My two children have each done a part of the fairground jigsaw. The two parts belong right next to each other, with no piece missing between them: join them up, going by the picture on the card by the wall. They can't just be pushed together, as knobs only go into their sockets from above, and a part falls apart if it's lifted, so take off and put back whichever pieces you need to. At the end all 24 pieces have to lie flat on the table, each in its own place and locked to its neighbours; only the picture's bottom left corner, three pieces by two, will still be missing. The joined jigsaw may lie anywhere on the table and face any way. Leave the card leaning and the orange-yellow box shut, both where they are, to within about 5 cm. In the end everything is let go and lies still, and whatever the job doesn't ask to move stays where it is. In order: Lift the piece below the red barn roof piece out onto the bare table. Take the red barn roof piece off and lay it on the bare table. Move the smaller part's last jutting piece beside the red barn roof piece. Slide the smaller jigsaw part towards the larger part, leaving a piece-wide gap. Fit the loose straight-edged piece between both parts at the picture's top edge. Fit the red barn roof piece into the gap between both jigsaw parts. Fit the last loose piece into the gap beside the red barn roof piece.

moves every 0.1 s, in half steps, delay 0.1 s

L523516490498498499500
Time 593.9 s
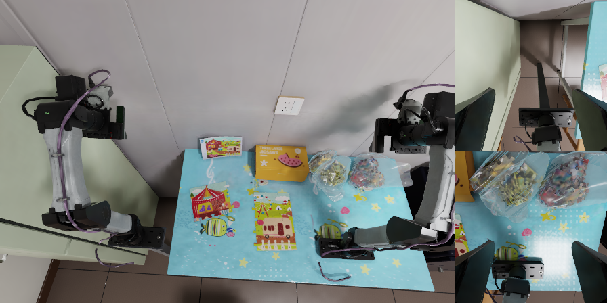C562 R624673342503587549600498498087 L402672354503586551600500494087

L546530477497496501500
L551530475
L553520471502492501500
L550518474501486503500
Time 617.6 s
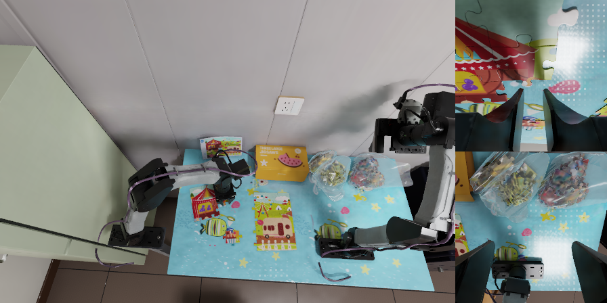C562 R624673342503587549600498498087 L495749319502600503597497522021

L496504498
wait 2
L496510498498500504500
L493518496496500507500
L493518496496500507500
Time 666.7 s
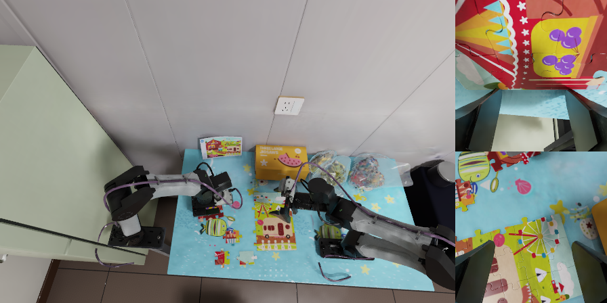C562 R538724313414544524526498596087 L465751315499600500514500401072

L514502498498498495500
L514502498498498495500
L514502498498500495500
L513502498498500495500
L513502498498500495500
L513502498498500495500
L513502498498500495500
L513502498498500495500
L513502498498500495500
L512502499
L512502499
L510502498
L510502498
L510502498
L510502498
L510502498
L507502499
L507502499
L507502499
L507502499
L507502499
L507502499
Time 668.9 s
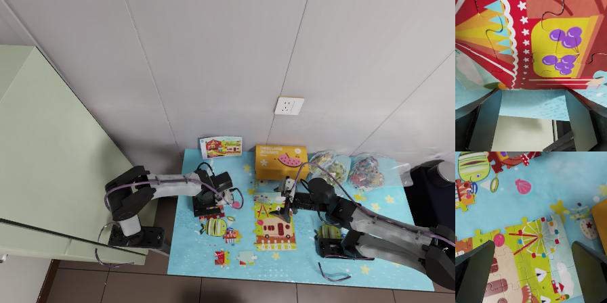C562 R538724313414544524526498596087 L466751315500600500515500401072

L505502498
L505502498
L505502498
L505502498
L504502500
L508502497497502496500
L511502497495502497500
L519502494495506497500
L523502491495508497500
L524502488496510498500
L524502485496512498500
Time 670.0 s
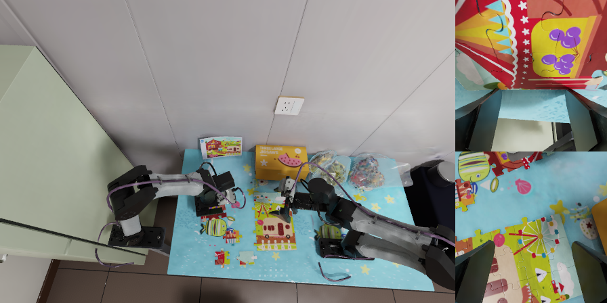C562 R538724313414544524526498596087 L469750315501600499514499401072

L521504486497512501500
L516504486497512501500
L515504488496512503500
L515504488496514503500
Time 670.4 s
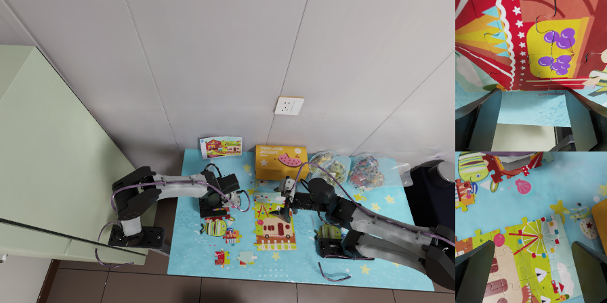C562 R538724313414544524526498596087 L474750314503600499510499401072

L515504488498514504500
L514504487498514504500
L513504489498514504500
L510504489497512505500
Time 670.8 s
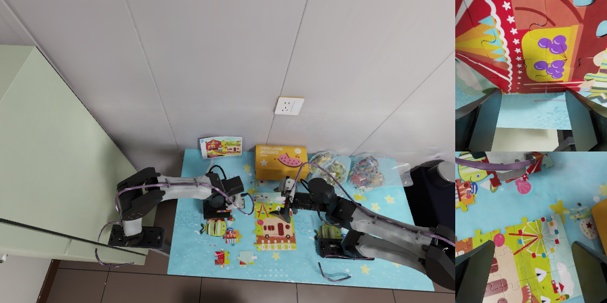C562 R538724313414544524526498596087 L478750313503600499505499400072

L504504493497510505500
L501504494499508506500
L502504492499506506500
L501504494499506506500
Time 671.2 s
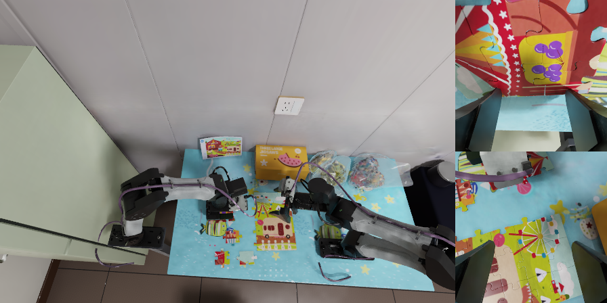C562 R538724313414544524526498596087 L481750312503600499503499400072

L498506495499504506500
L497506494499504506500
L494504495499504506500
L494504495499502506500
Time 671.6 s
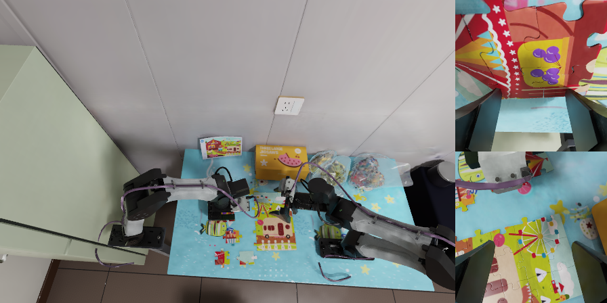C562 R538724313414544524526498596087 L482750311503600499502498400072

L491504495499502506500
L488506496499502506500
L488504496499502506500
L488504496499502506500
L488504496499502506500
L488504496499502506500
L488504496499502506500
L488504496499502506500
L488504496499502506500
L488504496499502506500
L488504496499502506500
L494508499
L500510500500500504500
L503510499
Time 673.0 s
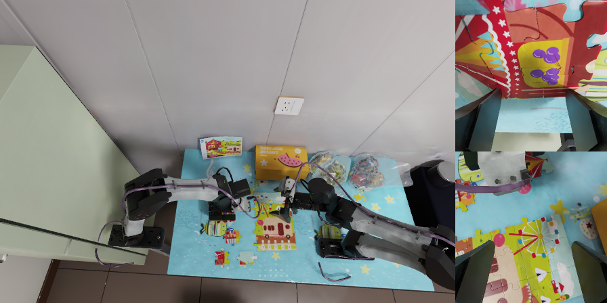C562 R538724313414544524526498596087 L483750311503600498501498400072

L505510498501504503500
L506510497
L509510496499506502500
L509510496499508502500
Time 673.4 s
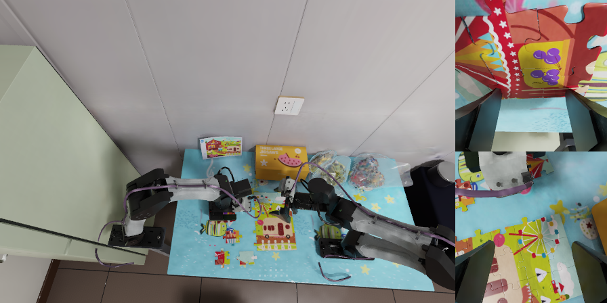C562 R538724313414544524526498596087 L484750311502600498502498400072

L510510494499508502500
L510510494500510500500
L510510494500510500500
L510510494499510502500
